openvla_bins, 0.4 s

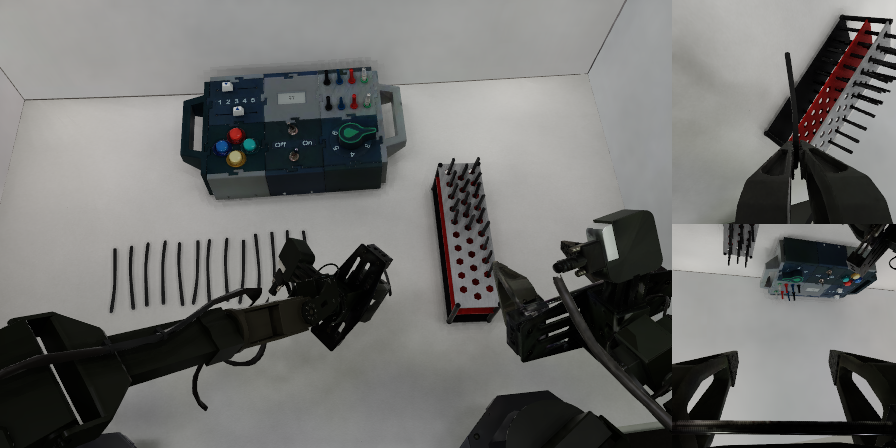R 200 39 582, -28 -44 85, -95 27 -18, 71. L 68 94 841, 56 -5 83, 47 -80 -37, 3. Camera 931, -2 -43 -90

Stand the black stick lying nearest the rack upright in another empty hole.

128 128 128 128 128 128 255 160 112 95 86 152 96 0
